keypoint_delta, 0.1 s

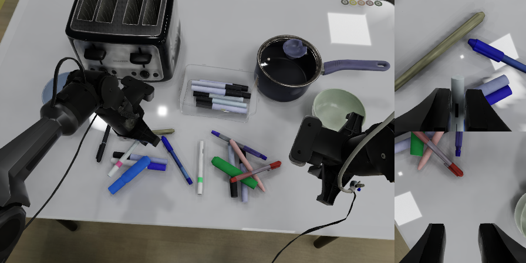R 228 509 177, -4 97 24, 41 -20 89, 26. L -135 623 275, 18 98 3, 81 -14 -57, 10. Camera 692, 0 91 42, 100 0 0

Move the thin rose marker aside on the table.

R500500500498501496502499504 L499499501492501505507498494
